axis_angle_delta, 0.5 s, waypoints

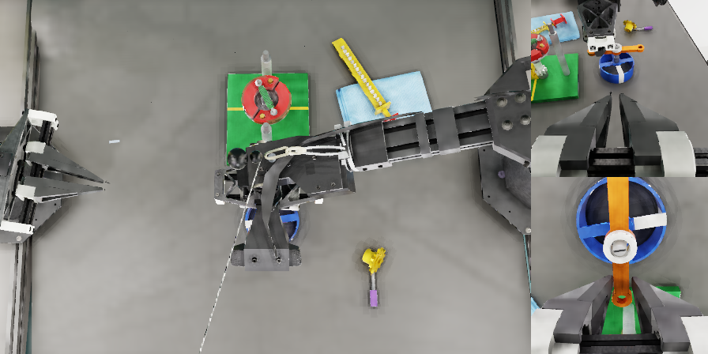R -36 -6 80, 0 -3 -100, 2 100 -3, 14. L -39 225 212, -14 -92 -36, -99 15 1, 5. Camera -152 -14 805, 20 2 -98, -1 -100 -3

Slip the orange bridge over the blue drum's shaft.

right position: -0.1 0.0 -1.5; rotation: 0.82 0.03 0.57 1.1; gripper: 0.0
left position: 0.0 0.0 0.0; rotation: 0.96 -0.28 -0.05 0.1; gripper: 0.4
